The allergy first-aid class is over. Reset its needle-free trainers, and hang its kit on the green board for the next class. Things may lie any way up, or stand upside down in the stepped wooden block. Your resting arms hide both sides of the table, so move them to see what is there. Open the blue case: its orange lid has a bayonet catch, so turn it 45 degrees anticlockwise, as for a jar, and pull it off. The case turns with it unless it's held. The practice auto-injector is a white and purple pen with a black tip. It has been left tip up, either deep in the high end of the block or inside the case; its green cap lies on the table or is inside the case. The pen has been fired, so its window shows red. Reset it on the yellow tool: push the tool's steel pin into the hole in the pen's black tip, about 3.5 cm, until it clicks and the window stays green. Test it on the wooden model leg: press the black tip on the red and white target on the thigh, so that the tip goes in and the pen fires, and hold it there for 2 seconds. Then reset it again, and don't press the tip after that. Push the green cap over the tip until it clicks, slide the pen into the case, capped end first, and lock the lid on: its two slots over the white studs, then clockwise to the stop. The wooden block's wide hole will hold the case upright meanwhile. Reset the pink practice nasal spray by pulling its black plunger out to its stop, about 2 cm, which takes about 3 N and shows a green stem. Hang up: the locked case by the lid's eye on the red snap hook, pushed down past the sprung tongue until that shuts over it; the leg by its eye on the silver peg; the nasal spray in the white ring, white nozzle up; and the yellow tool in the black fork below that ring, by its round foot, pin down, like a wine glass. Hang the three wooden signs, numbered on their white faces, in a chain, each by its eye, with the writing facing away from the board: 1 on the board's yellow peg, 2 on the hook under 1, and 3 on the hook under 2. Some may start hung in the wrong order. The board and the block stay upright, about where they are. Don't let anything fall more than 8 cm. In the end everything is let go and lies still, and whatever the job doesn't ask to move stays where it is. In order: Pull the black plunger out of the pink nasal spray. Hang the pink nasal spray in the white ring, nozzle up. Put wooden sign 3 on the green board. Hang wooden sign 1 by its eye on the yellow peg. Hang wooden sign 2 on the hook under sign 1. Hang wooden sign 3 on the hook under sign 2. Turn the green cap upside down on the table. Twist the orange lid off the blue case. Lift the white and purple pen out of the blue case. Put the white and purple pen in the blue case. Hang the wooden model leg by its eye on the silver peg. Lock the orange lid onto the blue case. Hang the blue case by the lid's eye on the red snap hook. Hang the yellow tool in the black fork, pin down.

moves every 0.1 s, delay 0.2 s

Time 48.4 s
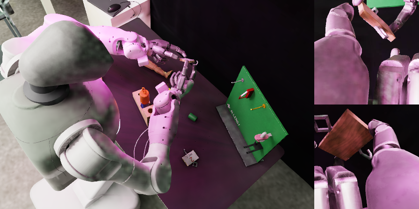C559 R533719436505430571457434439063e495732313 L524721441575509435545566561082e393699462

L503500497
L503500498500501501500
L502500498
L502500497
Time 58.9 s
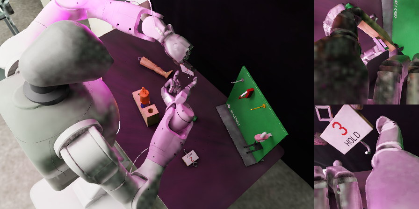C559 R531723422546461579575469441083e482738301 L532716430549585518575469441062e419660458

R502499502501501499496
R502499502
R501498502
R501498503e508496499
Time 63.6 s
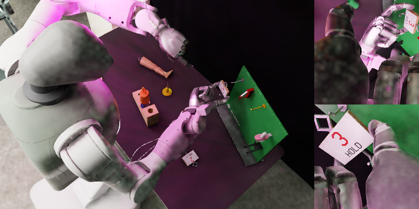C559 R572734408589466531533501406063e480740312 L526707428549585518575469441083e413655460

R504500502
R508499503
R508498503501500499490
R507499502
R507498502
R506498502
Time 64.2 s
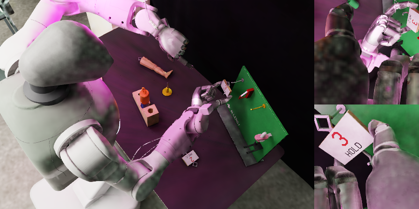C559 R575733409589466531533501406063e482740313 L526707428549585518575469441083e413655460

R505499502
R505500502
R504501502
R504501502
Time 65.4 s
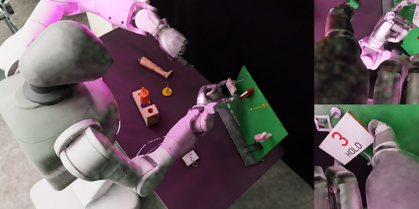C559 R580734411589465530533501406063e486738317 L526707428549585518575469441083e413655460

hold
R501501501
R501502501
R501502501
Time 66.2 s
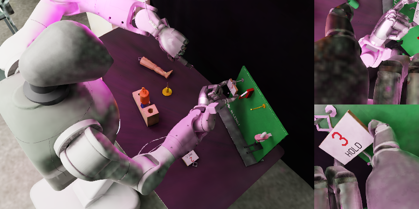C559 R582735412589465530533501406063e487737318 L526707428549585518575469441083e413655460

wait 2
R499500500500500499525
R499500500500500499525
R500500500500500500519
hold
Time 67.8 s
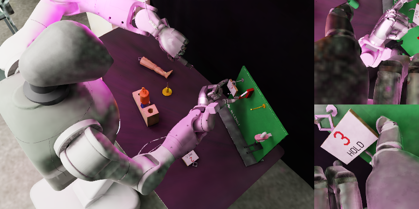C559 R581735411588464530533501406083e486738317 L526707428549585518575469441083e413655460

R484507494e489505490
R497502499
hold
hold
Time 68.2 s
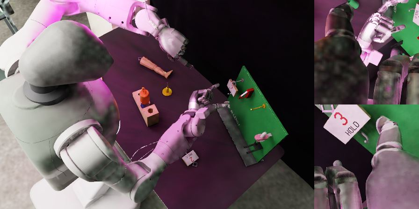C559 R572739408588465530533501406083e480740312 L526707428549585518575469441083e413655460

hold
L499501503e499499500
L494505513501498501500e495497502
L487511527503495503500e488495504
L481516540504493504500e483494506
L473519551505492504500e477493507
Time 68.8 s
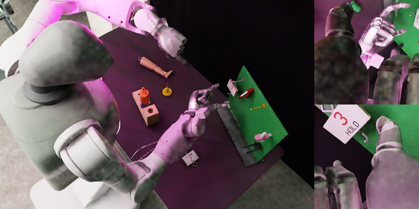C559 R572739408588465530533501406083e480740312 L524709432547586520577471442083e411654460

L464522559505490505500e472491507
L455525564504488506500e468491507
L446527565502487507500e464493506
L437529563501486507500e460495505
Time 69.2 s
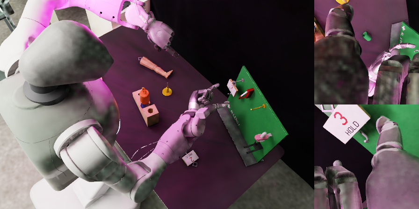C559 R572739408588465530533501406083e480740312 L510719455537587532586481452083e400651463

L430531558499485506500e457497503
L424533551497484506500e456500501
L421536539495484506500e455503499
L421538526493485505500e456507497
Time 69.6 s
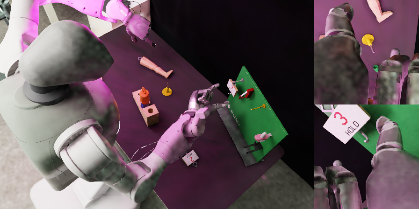C559 R572739408588465530533501406083e480740312 L481733481519591538596492472083e383649464

L423540512491485504500e457510495
L429541498489485503500e459513494
L437541486488487502500e463516493
L446539477487488500500e467518492
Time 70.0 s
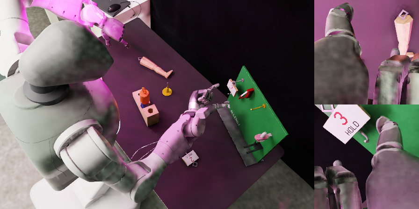C559 R572739408588465530533501406083e480740312 L446751490504596529600498496083e364653463

L456536469487489499500e470519491
L466532464487491499500e475520491
L475527463488493499500e479519492
L482522465489494498500e484517493
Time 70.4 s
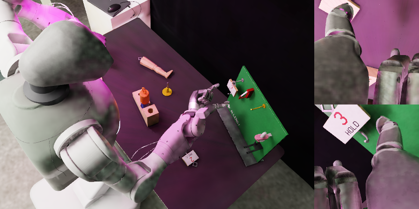C559 R572739408588465530533501406083e480740312 L421770476499600507599500515083e349661459

L488517470491495498500e488514494
L493511478494497499500e492510496
L497506488497498499500e496506498
L500502496e498502499
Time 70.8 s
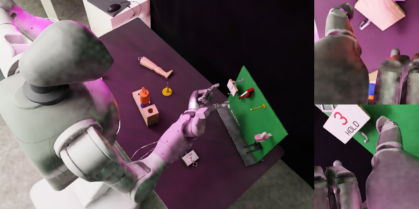C559 R572739408588465530533501406083e480740312 L415777464501600494598500521083e344667457

hold
hold
hold
hold
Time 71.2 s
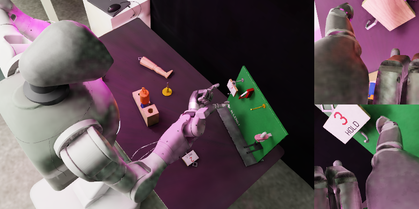C559 R572739408588465530533501406083e480740312 L415778462502600492597500523083e343668456

L500501501500500500494
L500503500500500500494
L500503500
L500504500
L500504500e500504500
L500502500e503500502
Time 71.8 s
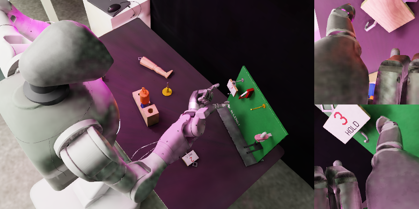C559 R572739408588465530533501406083e480740312 L415779462502600492597500523080e342670456

L498503499
L500503500
L500504499
L500504500
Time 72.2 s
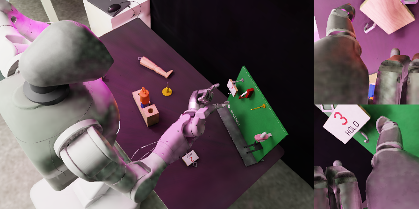C559 R572739408588465530533501406083e480740312 L415780462502600492597500523080e341672455

L500504500
L500502500
L500502500
L500503500e492513492
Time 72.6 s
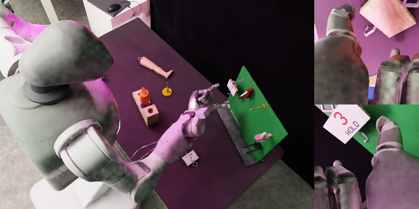C559 R572739408588465530533501406083e480740312 L415782461502600492597500523080e338677452

L500503500e492514491
L500504500
L500504501
L500502500
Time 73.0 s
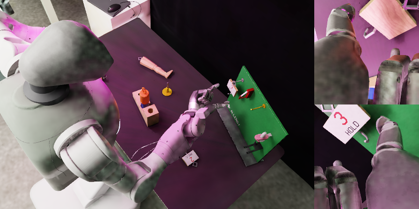C559 R572739408588465530533501406083e480740312 L415783461502600492597500523080e336681450

L500502500
L500503500
L500503500
L500504500
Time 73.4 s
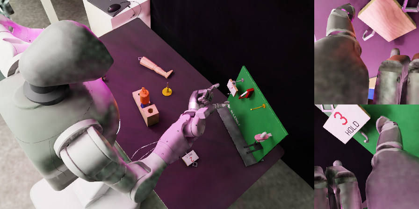C559 R572739408588465530533501406083e480740312 L415784462502600492597500523080e335683448

L500504500
L500502500
L500502500
L500503500
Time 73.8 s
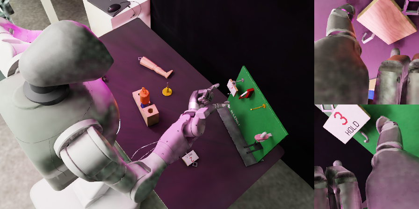C559 R572739408588465530533501406083e480740312 L416786461502600492597500523080e334686447

L500502500
hold
L500501500
L500502500
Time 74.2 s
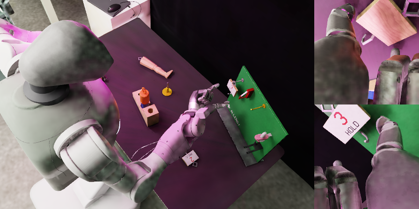C559 R572739408588465530533501406083e480740312 L416786461502600492597500523080e334687447

hold
L500501500
L500502500
hold
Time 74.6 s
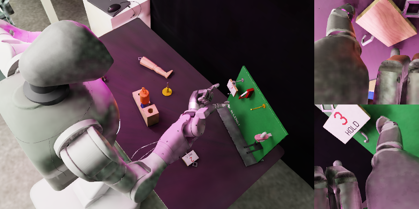C559 R572739408588465530533501406083e480740312 L416787461502600492597500523080e334688446

hold
L500501500
L499502500
hold
L500501500
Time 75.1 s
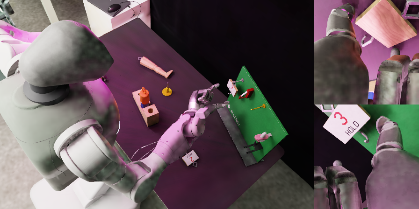C559 R572739408588465530533501406083e480740312 L416787461502600492597500523079e334689446

hold
L501501500
hold
L500501500
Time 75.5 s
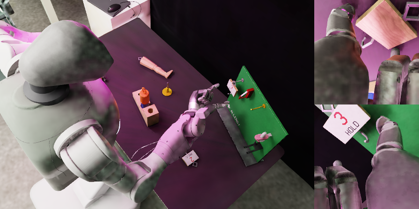C559 R572739408588465530533501406083e480740312 L415788461502600492597500523079e334689446

L500500500
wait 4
L500499500
L500499500500500500460
L500499500500500500460
L500499501500500500460
